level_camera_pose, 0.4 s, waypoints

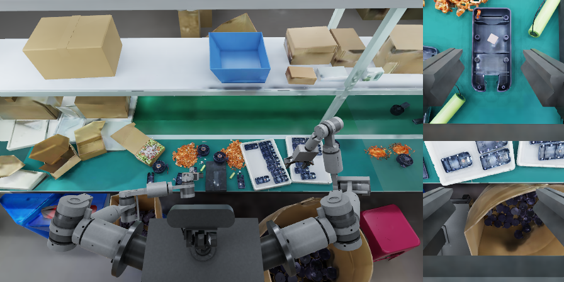R 438 1143 570, -2 100 2, 100 2 -1, 74. L -132 1413 651, 0 88 47, 100 0 -1, 60. Camera 1439, -1 84 54, 100 1 0
R610786393498600502600502499074 L467853413500588547600500499060

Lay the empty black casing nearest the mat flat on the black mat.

L467855412500588547600501500054
